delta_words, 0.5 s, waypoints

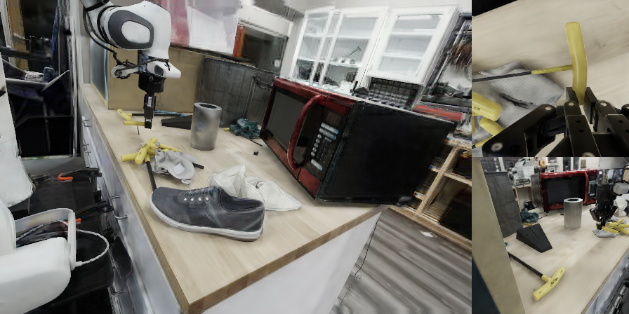R -255 243 753, -5 100 3, -28 -5 96, 13. Camera 313, 7 38 92, 98 -19 0

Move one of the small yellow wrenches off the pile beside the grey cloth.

R left 41 down 48 away 22 tipaway 1 cw 2 tipright 2 close 13
